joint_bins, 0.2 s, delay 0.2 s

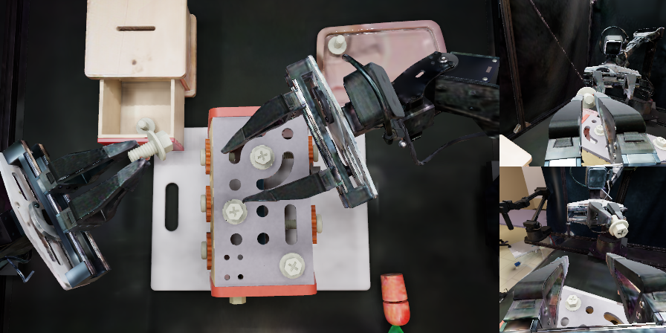R joints -25 0 31 -69 -55 52, 44 15 291, -41 91 -2, 91 41 1, 47. L joints -21 -22 60 -53 -72 37, 56 119 313, 54 -81 22, -84 -53 9, 10. Camera 1 4 698, 12 1 -99, 0 -100 -1

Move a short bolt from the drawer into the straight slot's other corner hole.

128 130 127 129 126 127 201 126 134 127 134 125 126 0
